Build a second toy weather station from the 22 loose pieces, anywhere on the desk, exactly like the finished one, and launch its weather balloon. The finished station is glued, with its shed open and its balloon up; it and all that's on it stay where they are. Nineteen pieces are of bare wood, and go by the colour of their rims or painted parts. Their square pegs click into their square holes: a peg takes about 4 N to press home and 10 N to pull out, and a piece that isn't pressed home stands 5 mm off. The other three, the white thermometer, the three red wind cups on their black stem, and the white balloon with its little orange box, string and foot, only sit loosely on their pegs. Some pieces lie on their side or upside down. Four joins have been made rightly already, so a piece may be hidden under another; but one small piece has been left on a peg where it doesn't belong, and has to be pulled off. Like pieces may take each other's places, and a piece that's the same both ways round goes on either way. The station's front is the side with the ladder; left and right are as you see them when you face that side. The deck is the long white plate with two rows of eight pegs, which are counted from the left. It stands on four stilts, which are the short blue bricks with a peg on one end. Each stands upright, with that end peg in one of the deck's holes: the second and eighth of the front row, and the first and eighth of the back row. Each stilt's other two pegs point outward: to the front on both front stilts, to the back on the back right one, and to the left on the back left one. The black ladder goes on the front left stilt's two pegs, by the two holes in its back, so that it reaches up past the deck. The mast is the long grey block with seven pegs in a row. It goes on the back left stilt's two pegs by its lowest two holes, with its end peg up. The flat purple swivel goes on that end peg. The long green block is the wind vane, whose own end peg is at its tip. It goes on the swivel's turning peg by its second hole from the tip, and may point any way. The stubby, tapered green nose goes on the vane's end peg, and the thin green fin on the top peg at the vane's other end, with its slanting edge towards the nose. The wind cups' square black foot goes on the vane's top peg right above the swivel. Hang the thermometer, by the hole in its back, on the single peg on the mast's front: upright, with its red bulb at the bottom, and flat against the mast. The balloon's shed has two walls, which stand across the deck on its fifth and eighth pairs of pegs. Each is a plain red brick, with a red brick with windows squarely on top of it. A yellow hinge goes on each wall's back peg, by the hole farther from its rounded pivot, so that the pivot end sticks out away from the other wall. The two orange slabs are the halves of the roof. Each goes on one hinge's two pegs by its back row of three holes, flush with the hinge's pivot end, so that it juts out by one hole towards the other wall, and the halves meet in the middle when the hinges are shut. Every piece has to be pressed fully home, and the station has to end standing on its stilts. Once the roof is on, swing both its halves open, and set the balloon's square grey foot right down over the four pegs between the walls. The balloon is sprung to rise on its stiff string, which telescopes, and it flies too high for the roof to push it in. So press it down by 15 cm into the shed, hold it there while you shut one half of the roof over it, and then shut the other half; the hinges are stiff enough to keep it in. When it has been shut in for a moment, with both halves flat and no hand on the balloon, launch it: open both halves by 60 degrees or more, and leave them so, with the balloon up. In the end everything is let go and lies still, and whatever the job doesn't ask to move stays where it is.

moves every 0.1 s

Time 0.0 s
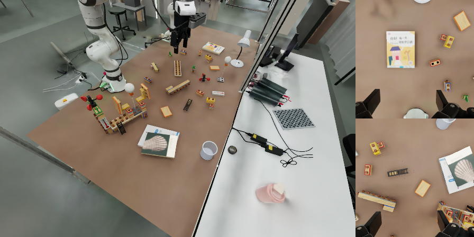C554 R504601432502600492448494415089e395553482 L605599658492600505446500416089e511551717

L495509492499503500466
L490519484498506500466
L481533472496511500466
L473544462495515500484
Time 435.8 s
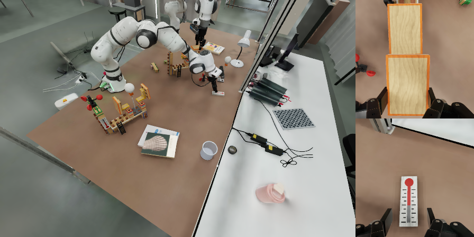C554 R591705480548587496493500400060e453602485 L550663567495600501462497593064e518566679

R512501504500502497500 L509525498499498496490
R507497505 L510513497498498496490
R505497505 L511505497498498496490
R504499505 L511502497498499496490
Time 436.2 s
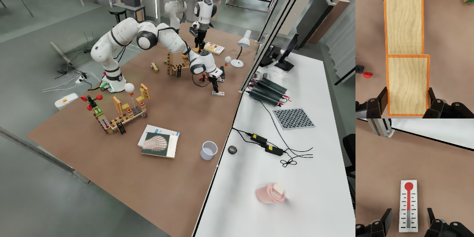C554 R593704479549587496492500400060e453604485 L550668567495600501462497592064e518567679

R503500505 L510502498499499496490
R503500505 L510502498499499496490
R503500505 L509502498499499496490
R503500505 L509502498499499496490
R503500505 L510502498499499496490
R503500505 L510502498499499496490
R502501504 L509502498499499496490
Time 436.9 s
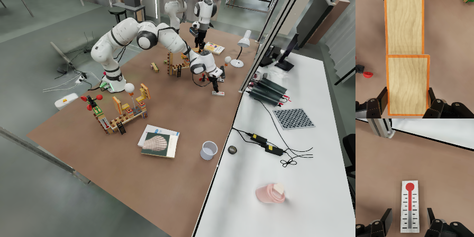C554 R593704480550587496492500400060e453604486 L550668567495600501462497592064e518567679

R502501503 L509502498499499496490
R502501501 L510502498499499496490
R502501499 L509502498499499496490
R502501498 L509502498499499496490
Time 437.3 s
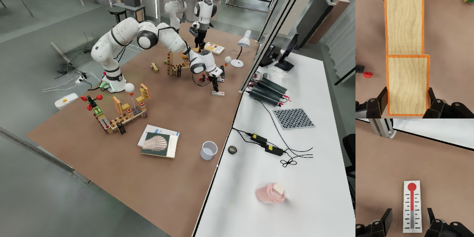C554 R593704481550587496491500400060e453604487 L550668567495600501462497592064e518567679

R501501498 L509502498499499496490
R501501499 L510502498499499496490
L510502498499499496490
L508502498499499497490
L507502499499499497490
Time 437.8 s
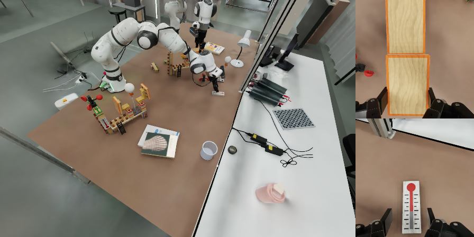C554 R593704481550586496491500400060e453604487 L551668567496600501462498592064e518567679

L507502499499499497490
L506502499499499497490
L506502499
L506502499
L506502499
L506502499
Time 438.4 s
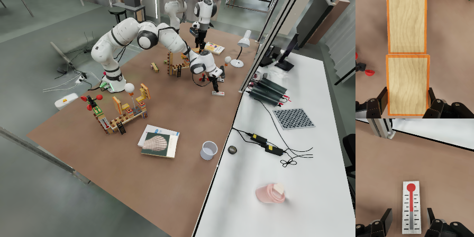C554 R593704481550586495491500400060e453604487 L552668567497600500461499592064e518567679

L505502500
L503501500
hold
hold
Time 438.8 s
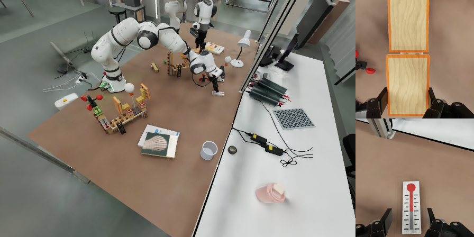C554 R593704481550586495491500400060e453604487 L552669567498600500461500592064e518567679

hold
L500502500
L500505500
L499506500
L499506500
L499505499
